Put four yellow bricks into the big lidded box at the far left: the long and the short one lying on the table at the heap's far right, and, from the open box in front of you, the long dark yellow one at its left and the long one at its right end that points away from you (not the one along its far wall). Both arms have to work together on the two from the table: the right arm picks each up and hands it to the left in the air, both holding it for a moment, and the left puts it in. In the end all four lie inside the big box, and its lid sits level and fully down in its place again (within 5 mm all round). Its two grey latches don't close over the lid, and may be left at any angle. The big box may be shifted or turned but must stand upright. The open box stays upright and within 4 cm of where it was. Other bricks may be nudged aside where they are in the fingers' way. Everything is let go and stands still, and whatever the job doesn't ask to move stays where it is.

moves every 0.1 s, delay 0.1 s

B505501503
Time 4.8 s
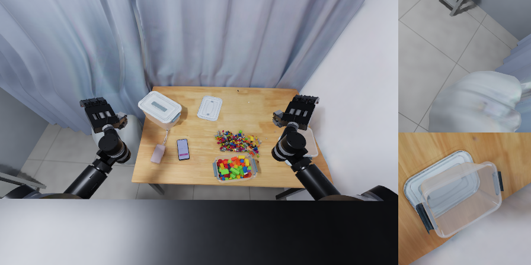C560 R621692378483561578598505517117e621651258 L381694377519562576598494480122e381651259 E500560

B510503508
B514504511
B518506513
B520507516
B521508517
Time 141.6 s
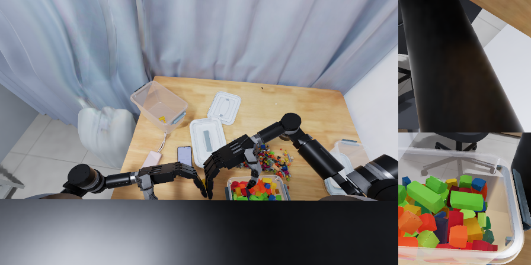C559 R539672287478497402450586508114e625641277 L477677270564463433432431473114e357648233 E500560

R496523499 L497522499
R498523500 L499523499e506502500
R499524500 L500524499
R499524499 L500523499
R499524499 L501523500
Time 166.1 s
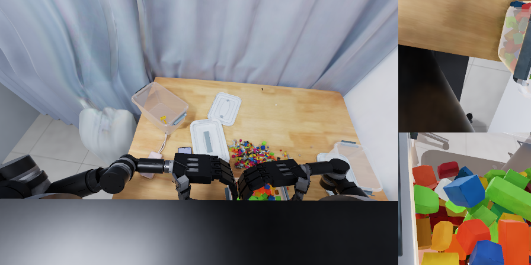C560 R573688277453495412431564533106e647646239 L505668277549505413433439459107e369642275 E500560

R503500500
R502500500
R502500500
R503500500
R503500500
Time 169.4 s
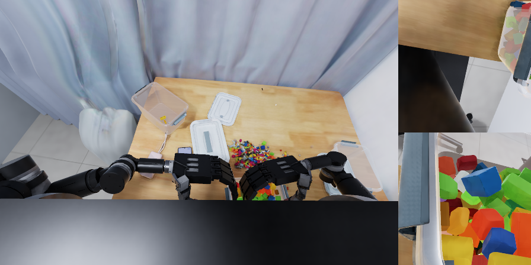C560 R578689279462496407428564526106e646645248 L505668277549505413433439459107e369642275 E500560

R500500502500497500500
R500500502
R500501502500499500500
R501501501500498500500
R501501502500497500500
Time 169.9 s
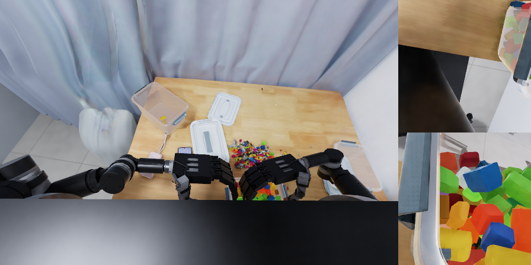C560 R578689280466496406427564523106e645645252 L505668277549505413433439459107e369642275 E500560

R500501502
R499500502500499500500
R500501500
R500502500
R500502500
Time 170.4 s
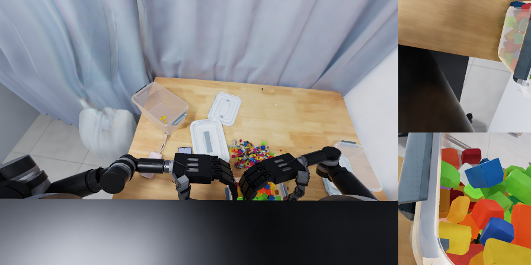C560 R579690281469496405426564521106e644645254 L505668277549505413433439459107e369642275 E500560

R500502500
hold
R500501499
R500502499
hold
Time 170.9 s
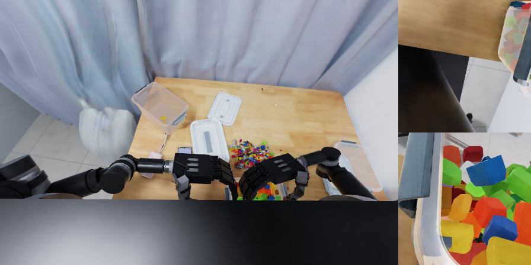C560 R579691281469496405426564521106e643645255 L505668277549505413433439459107e369642275 E500560

hold
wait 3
R500499499
hold
R500499498
R500499498
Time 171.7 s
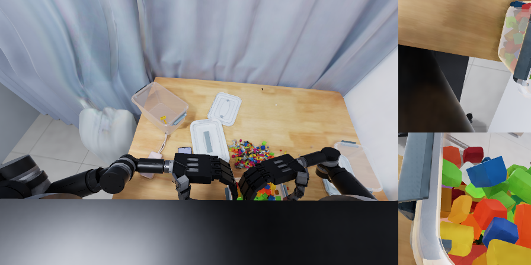C560 R578691280469496405426564521106e643645254 L505668277549505413433439459107e369642275 E500560

R500499498
R500498499500501500500
R500499499
R500500498
R500500498500501500500
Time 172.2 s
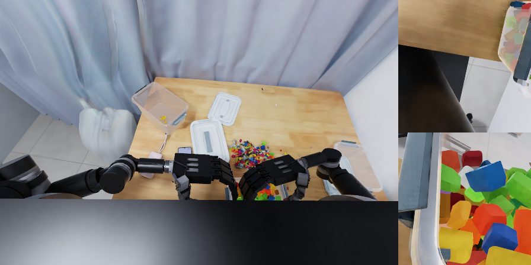C560 R578690279468496405426564522106e644645253 L505668277549505413433439459107e369642275 E500560

R500500498
R500500497
R500500497500501500500
R500499498
R500499498
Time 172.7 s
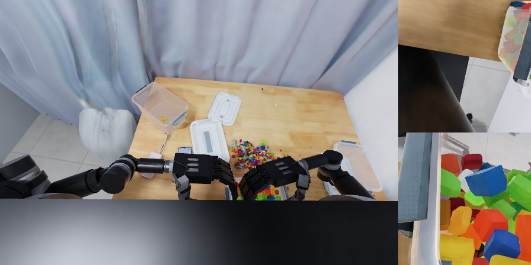C560 R578690278467496406427564523106e645645250 L505668277549505413433439459107e369642275 E500560

R500500498500501500500
R500500498
R500500498500501500500
R500500498
R500500497500501500500
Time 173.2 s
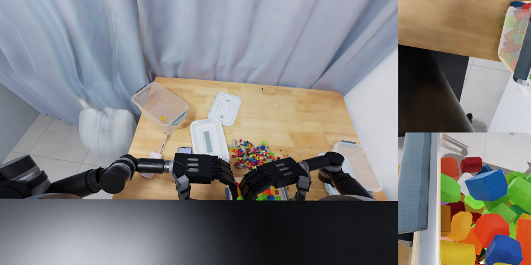C560 R578690277465496406427564524106e646645248 L505668277549505413433439459107e369642275 E500560

R500499498
R500499498
R500500498500501500500
R500500498
R500500498500501500500
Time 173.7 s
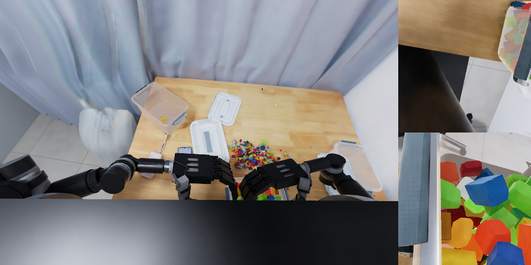C560 R578690276464496407428564525106e647645246 L505668277549505413433439459107e369642275 E500560

R500500498500502500500
R501500498
R501500498500501500500
R501500498
R501500497500501501500
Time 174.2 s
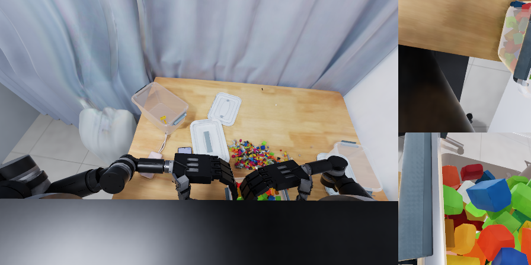C560 R578691275462496408428564527106e647645244 L505668277549505413433439459107e369642275 E500560

hold
R501499499499502500500
R501499499
R502500498500501500500
R502500498500502500500
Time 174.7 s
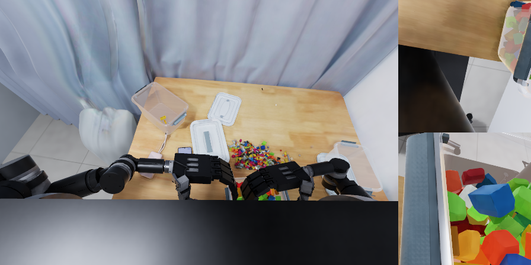C560 R579690274460495409428564528106e648645241 L505668277549505413433439459107e369642275 E500560

R501500498
R501500498500501500500
R502500499500502500500
R502500499
R502501499500502500500
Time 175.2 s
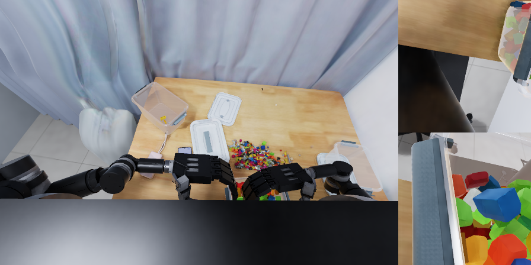C560 R580691273457495410429564530106e649645239 L505668277549505413433439459107e369642275 E500560

R502501500
R502500501
R502500501500501500500
R501500501
R501500502
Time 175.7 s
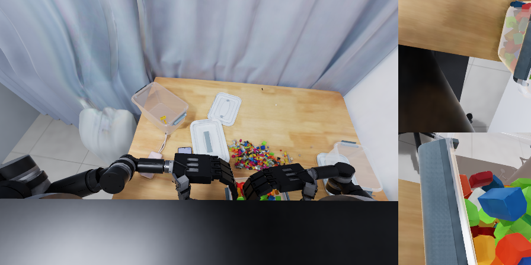C560 R581691273455495411430564532106e650644238 L505668277549505413433439459107e369642275 E500560

R501500503
R501499503
R501499502
hold
R500500502
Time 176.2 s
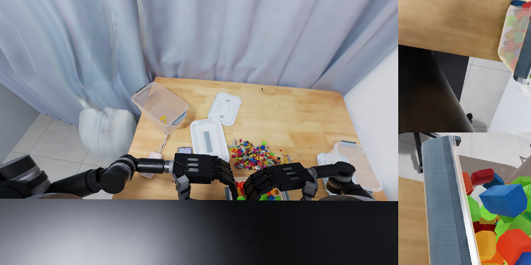C560 R581691274455495411430564532106e650644239 L505668277549505413433439459107e369642275 E500560

R501500502
R501499502
R500499502
R501499502
R501499503
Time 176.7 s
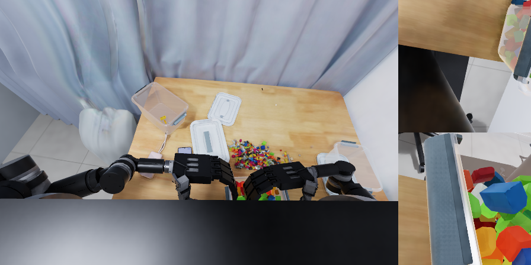C560 R581691275455495411430564532106e650644239 L505668277549505413433439459107e369642275 E500560

R501500503
R501500502
R500499502
R500499502
R501499502
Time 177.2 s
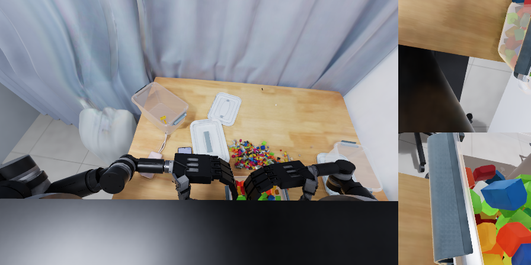C560 R582690276455495411430564532106e650644240 L505668277549505413433439459107e369642275 E500560

R501499503
R501500503
R501500502
R500500500
hold
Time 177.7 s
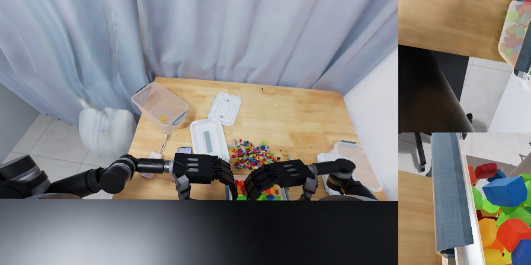C560 R582690277455495411430564532106e650644241 L505668277549505413433439459107e369642275 E500560

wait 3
R499499499500501500500
R498499497500502500500
R498499494500503500500
R497498493500504500500
R496498493500503500500
R495498494500502500500
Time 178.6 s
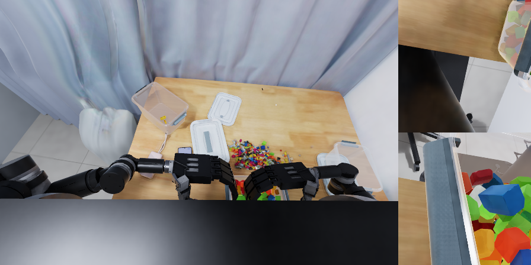C560 R581690275450495413432564535106e651644236 L505668277549505413433439459107e369642275 E500560

R493499497
R491499499
R491499501
R492499502
R494499503
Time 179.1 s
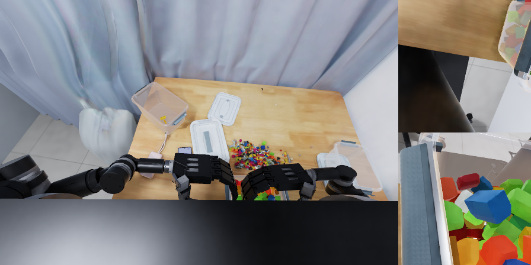C560 R577689274449495414432564536106e650645233 L505668277549505413433439459107e369642275 E500560

R495499504
R497499502
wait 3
R500500501
R501500502
R501500502
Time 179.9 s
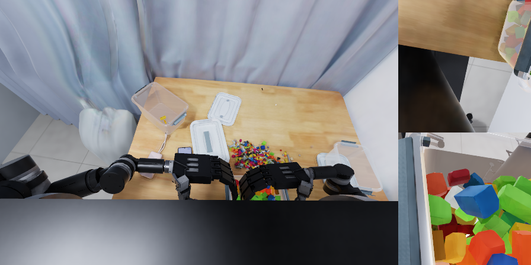C560 R575689275449495414432564536106e649645235 L505668277549505413433439459107e369642275 E500560

R500500502
R500500503500499500500
R500500503
R500500502
R501500502500499500500
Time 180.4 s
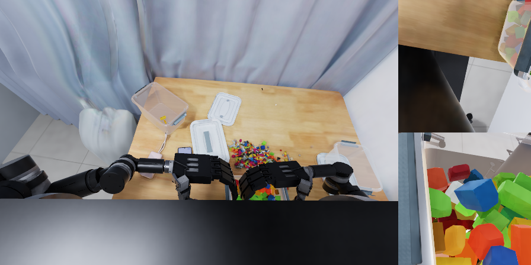C560 R575689276450495414432564536106e648645237 L505668277549505413433439459107e369642275 E500560

R501500502
R500500503
R500500502500499500500
R500500502
R501501502
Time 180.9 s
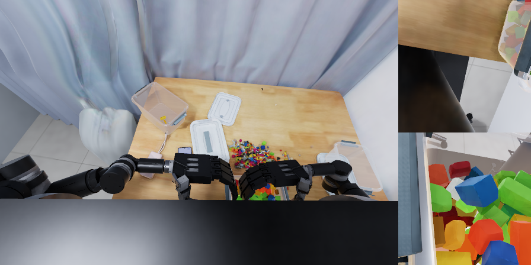C560 R575689277451495413432564535106e648645238 L505668277549505413433439459107e369642275 E500560

R501501502
R500501502
R501501502
R500500500
R500500500
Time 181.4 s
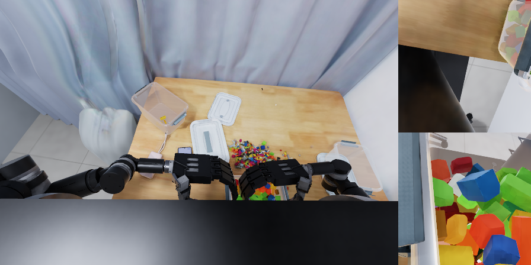C560 R576690278451495413432564535106e648645240 L505668277549505413433439459107e369642275 E500560

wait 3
R499500501
R497499501
R498500502
R499501503
R499500502
hold
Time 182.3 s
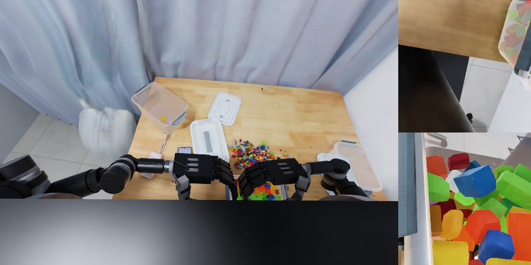C560 R575690279451495413432564535106e647646241 L505668277549505413433439459107e369642275 E500560

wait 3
R501500500
R502500500
R502501500
R502501500500499500500
R502500500
R502500501
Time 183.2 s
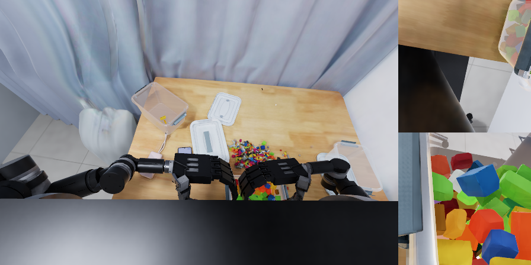C560 R576690279452495412431564534106e647645241 L505668277549505413433439459107e369642275 E500560

R503501500
R503501500
hold
R502500500
R503500500
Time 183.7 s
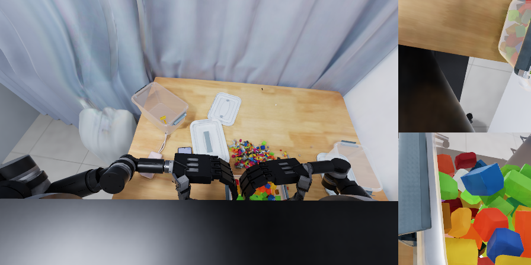C560 R577690279452495412431564534106e647645242 L505668277549505413433439459107e369642275 E500560

R503501500
R502501500
R500500500
hold
hold
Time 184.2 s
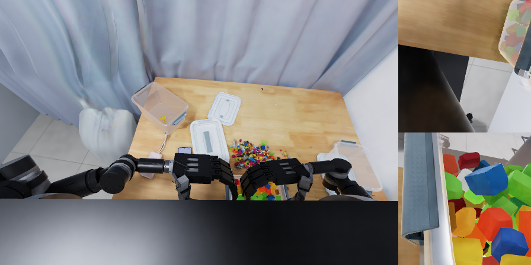C560 R578691279452495412431564534106e648645242 L505668277549505413433439459107e369642275 E500560

hold
hold
R501500500500499500500
R502500501500498500500
R502500502500497500500
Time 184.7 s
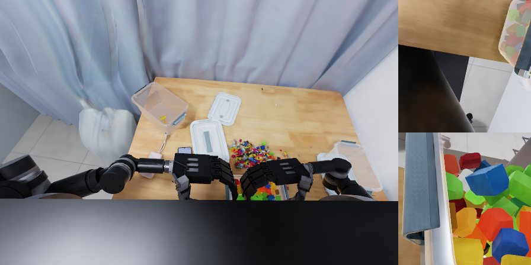C560 R578691279453495412431564533106e648645242 L505668277549505413433439459107e369642275 E500560

hold
R501500501500498500500
R502500501
R502500502500498500500
R502500501500497500500
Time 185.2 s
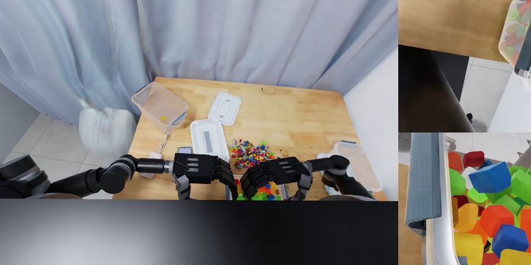C560 R579691280457495410430564530106e647645246 L505668277549505413433439459107e369642275 E500560

hold
R501500501500498500500
R502500501500497500500
R502499502501497500500
R502499501
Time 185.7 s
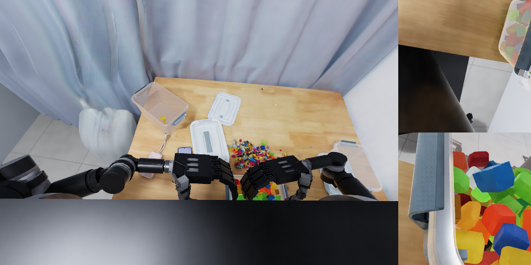C560 R580691281461495408428564527106e646645249 L505668277549505413433439459107e369642275 E500560

hold
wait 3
R500501501
R500502501
R500502501
hold
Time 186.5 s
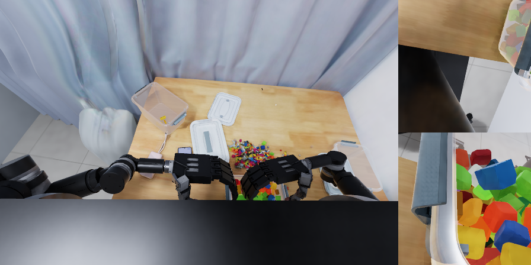C560 R581691281462496408428564527106e646645250 L505668277549505413433439459107e369642275 E500560

R500501500
R500502500
R500501501499500500500
R500501500
R500500500
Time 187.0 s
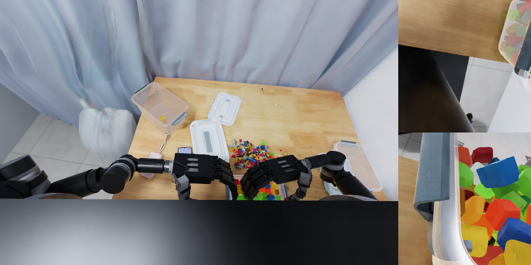C560 R581692281462495408428564526106e645645251 L505668277549505413433439459107e369642275 E500560

R500500500
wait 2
R501500500
R502499500
hold
R502500500
hold
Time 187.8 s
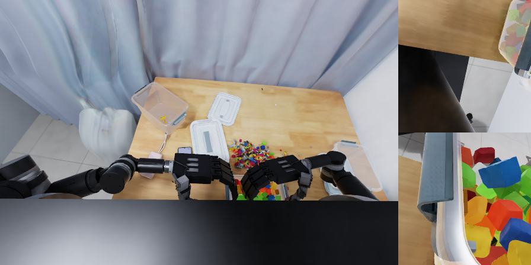C560 R581692281462495408428564526106e646645251 L505668277549505413433439459107e369642275 E500560

hold
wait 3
R500501500
R500502500
hold
R500501500
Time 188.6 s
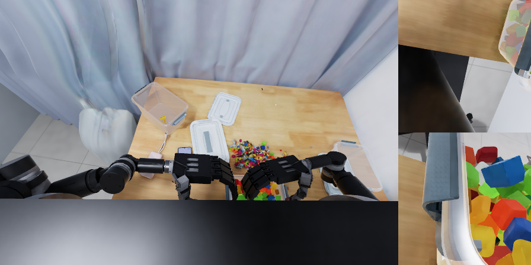C560 R582692281462495408428564526106e646645251 L505668277549505413433439459107e369642275 E500560

R500502500
R500502500
R500500500
R500500500
hold
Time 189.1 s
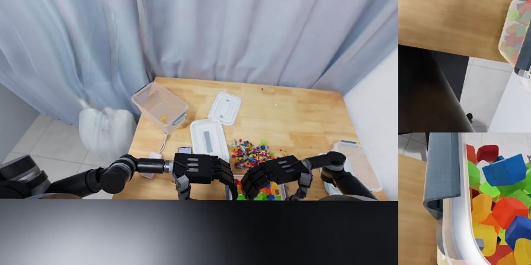C560 R582693281462495408428564526106e645645252 L505668277549505413433439459107e370642276 E500560

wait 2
L505506501499502501500
L510511501498504503500
L513515500497505504500e527504502
L515518500497506505500e533506497
L513516499496503503500
L508516499498502501500
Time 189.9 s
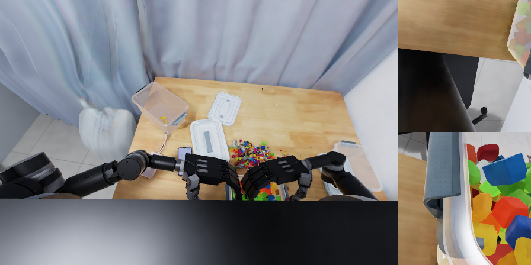C560 R582693281462495408428564526106e645645252 L511676277541505409434433467107e380643277 E500560

L502515499
L500513499e511511479
L500511499e512513474
L501508499
L500507500
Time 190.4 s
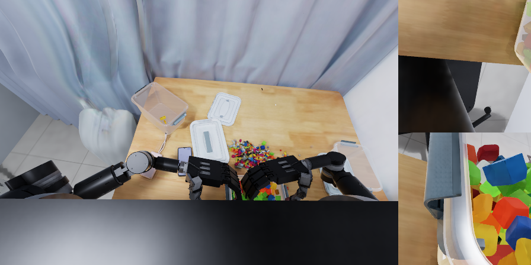C560 R582693281462495408428564526106e645645252 L512683277539504408434432469107e386646272 E500560

L500505500e509506485
L500502499e508506485
hold
hold
hold
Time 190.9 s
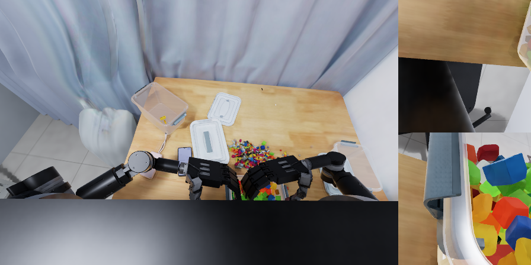C560 R582693281462495408428564526106e645645252 L512685277540504408434432469107e389647268 E500560

hold
L500501500
L500502501
L500502500
L500502500e507504488
Le509504486
L501501500
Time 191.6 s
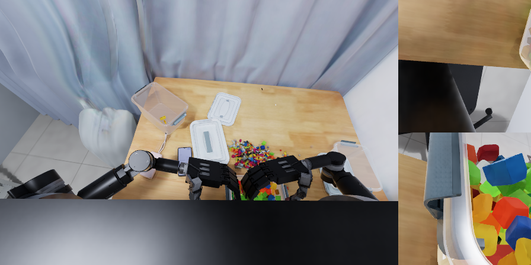C560 R582693281462495408428564526106e645645252 L511686277539504408434432469107e390648266 E500560

L500502500
L500502500
L500502500501499501500
hold
L500502500e505501494
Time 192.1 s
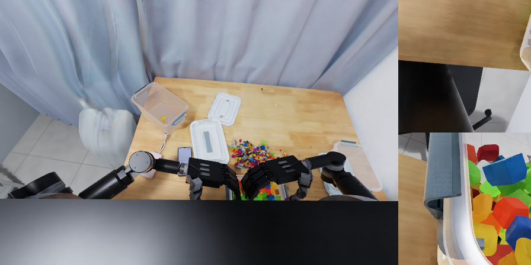C560 R582693281462495408428564526106e645645252 L512687277540505409435432468107e391649264 E500560

L500502500e506501494
L501501499
L500502500
L500502500
L500502500
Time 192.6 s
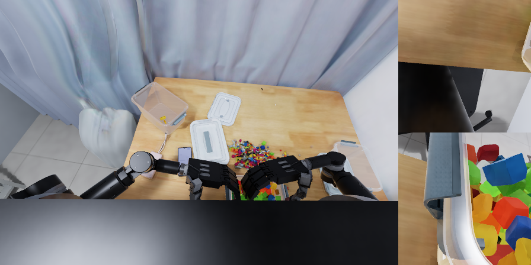C560 R582693281462495408428564526106e645645252 L512688277540505409435432467107e392649262 E500560

L500502500
L500502500
L500502500
L500502500
L500502500
